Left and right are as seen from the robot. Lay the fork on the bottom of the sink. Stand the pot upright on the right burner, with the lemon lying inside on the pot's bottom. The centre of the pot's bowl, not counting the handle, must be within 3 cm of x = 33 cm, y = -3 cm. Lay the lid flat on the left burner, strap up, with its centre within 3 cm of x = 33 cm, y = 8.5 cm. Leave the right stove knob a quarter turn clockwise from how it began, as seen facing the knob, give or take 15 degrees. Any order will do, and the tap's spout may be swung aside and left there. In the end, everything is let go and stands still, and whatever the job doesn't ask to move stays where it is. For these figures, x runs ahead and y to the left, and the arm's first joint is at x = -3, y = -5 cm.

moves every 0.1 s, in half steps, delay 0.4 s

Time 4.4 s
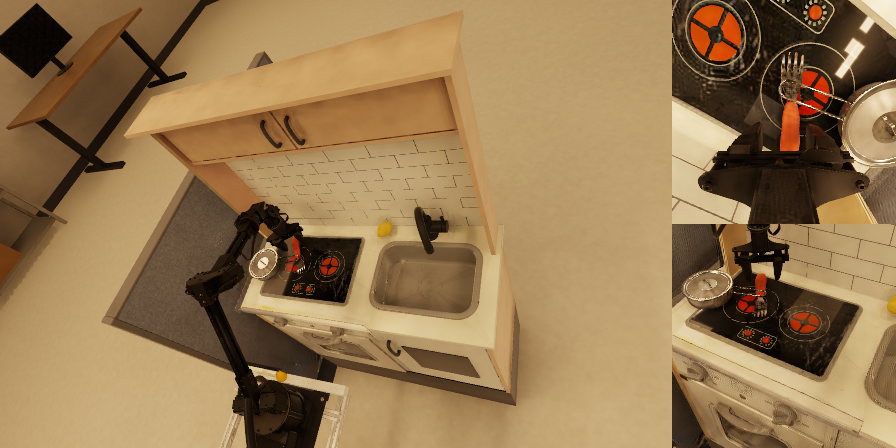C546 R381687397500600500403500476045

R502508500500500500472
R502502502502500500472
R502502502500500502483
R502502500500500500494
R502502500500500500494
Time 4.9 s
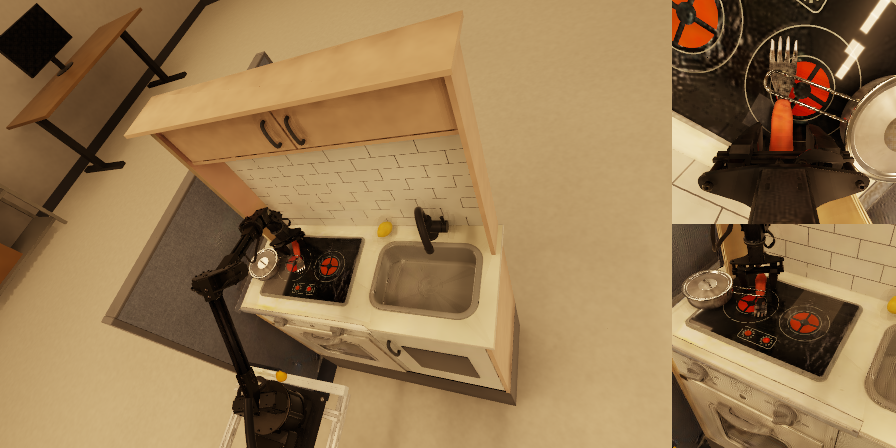C546 R378694399501600500403500475039

R502502500500500500495
R522498504500500500505
R541494508
R553476510
R569456511
R553434508
R534422504
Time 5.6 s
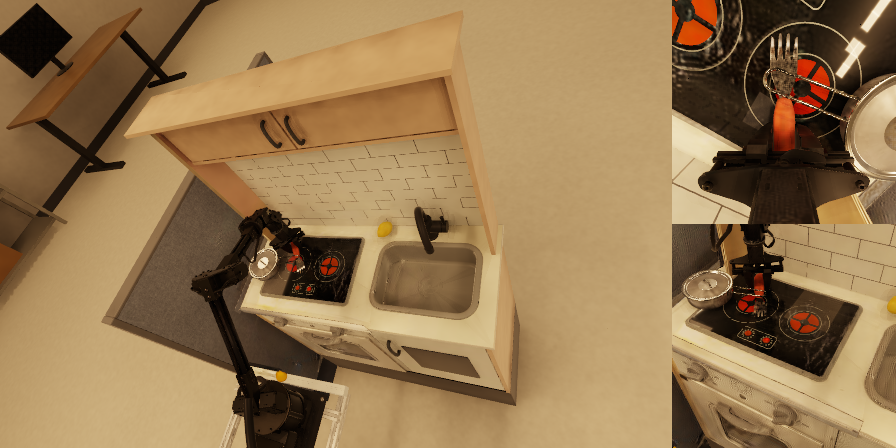C546 R379694399501600500403501475023

R514446503
R507468505
R504486501
R504490499
R504488499
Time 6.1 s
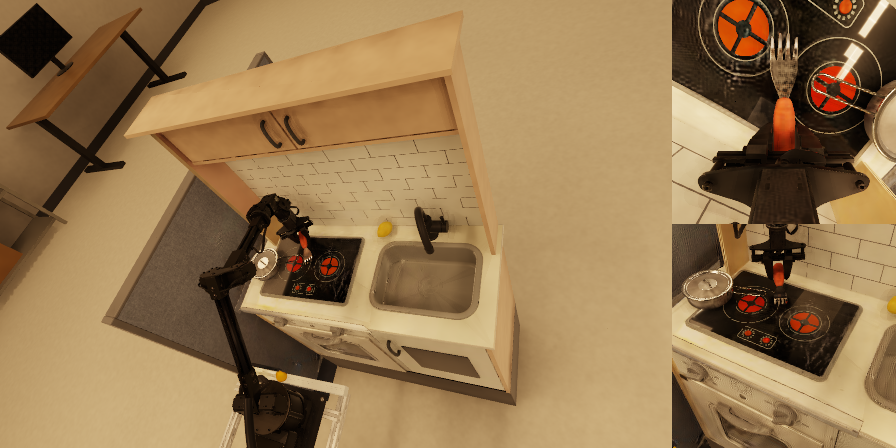C546 R388685400500600498403500476023

R504488499
R504490501
R502494500
R504496501
R502496500
hold
